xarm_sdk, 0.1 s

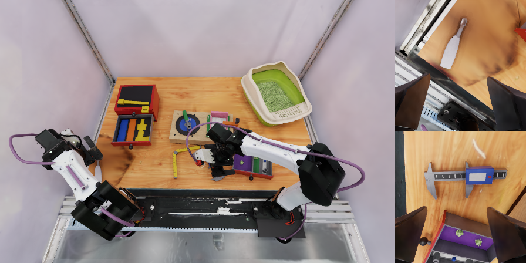R 177 -75 64, -6 32 -95, 97 24 2, 87. L 152 474 131, 37 30 -88, 65 -76 1, 86. Camera -115 11 854, 50 2 -86, 2 -100 -2
right.set_servo_cartesian([177.5, -75.0, 64.0, 178.9, -18.9, 104.4])
right.set_gripper_position(842)
left.set_servo_cartesian([151.8, 474.5, 131.0, 179.2, -28.5, 40.9])
left.set_gripper_position(837)

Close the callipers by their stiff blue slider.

right.set_servo_cartesian([167.3, -76.6, 61.9, 180.8, -20.8, 104.8])
right.set_gripper_position(846)
left.set_servo_cartesian([151.9, 474.3, 130.9, 179.2, -28.4, 40.9])
left.set_gripper_position(847)
